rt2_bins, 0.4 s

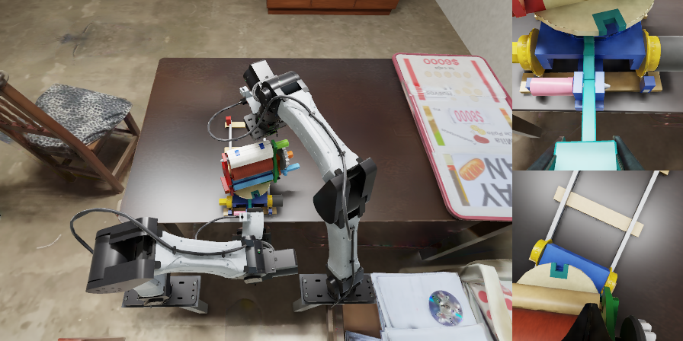R 397 -30 226, 29 16 -94, 47 -88 0, 0. L 154 -4 89, 76 2 -65, 4 -100 0, 30. Camera -98 -2 843, 51 -2 -86, -2 -100 2

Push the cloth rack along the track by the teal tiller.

0 128 128 129 128 127 128 255 128 128 128 128 128 128 255
